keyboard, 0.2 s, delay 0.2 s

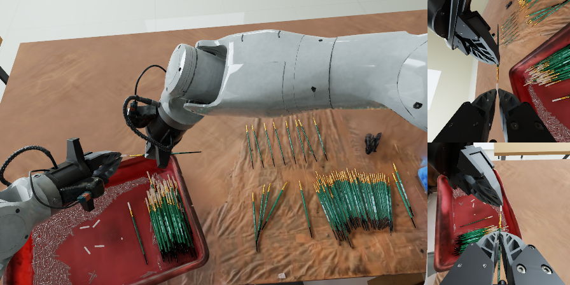R -138 541 296, -50 87 -4, -6 1 100, 4. L -212 544 286, 45 55 70, 4 77 -63, 2. Camera 751, 0 86 51, 100 0 0

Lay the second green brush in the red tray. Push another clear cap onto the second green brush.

R> x4 L> d4 x2
